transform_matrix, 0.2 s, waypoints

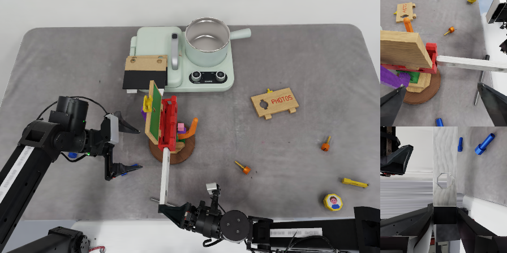R 86 46 148, 30 94 -17, 1 -18 -98, 28. L 234 123 201, 9 -76 -64, -99 -12 0, 91. Camera -12 -12 873, 42 -1 -91, -1 -100 0
right matrix: 0.954 0.010 0.300 0.086 -0.294 -0.178 0.939 0.046 0.063 -0.984 -0.166 0.148; gripper: 0.028
left matrix: 0.075 -0.993 0.090 0.234 -0.639 -0.117 -0.760 0.123 0.766 0.000 -0.643 0.201; gripper: 0.091

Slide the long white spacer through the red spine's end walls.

right matrix: 0.957 -0.008 0.291 0.085 -0.287 -0.180 0.941 0.045 0.045 -0.984 -0.175 0.145; gripper: 0.000
left matrix: 0.076 -0.993 0.090 0.234 -0.639 -0.118 -0.760 0.123 0.766 0.001 -0.643 0.201
